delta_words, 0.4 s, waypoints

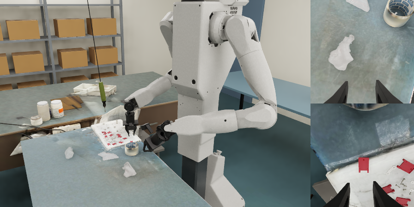R -159 819 1643, 4 100 1, -99 4 -12, 29. L -45 722 1283, -52 75 42, 64 1 77, 34. Base. Head -55 55. Camera 882, 0 34 94, 100 0 0

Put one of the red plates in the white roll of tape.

R left 1 down 43 near 3 ccw 1 open 1 L right 0 tipaway 0 open 1 B500500500
